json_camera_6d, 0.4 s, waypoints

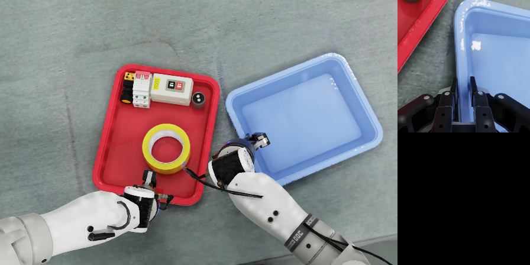R 108 19 1162, 20 -25 95, 87 -39 -29, 20. L -110 147 1132, 6 2 100, 19 -98 1, 18. Camera 1159, 0 -26 -96
{"right": {"position": [0.108, 0.019, 1.162], "rotation": [-0.442, -0.886, -0.138, 0.874, -0.391, -0.288], "gripper": 0.020}, "left": {"position": [-0.110, 0.147, 1.132], "rotation": [-0.980, -0.192, 0.058, 0.192, -0.981, 0.007], "gripper": 0.018}}

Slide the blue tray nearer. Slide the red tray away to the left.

{"right": {"position": [0.113, 0.013, 1.163], "rotation": [-0.256, -0.959, -0.117, 0.916, -0.202, -0.347], "gripper": 0.000}, "left": {"position": [-0.089, 0.179, 1.124], "rotation": [-0.979, -0.194, 0.058, 0.195, -0.981, 0.004], "gripper": 0.000}}
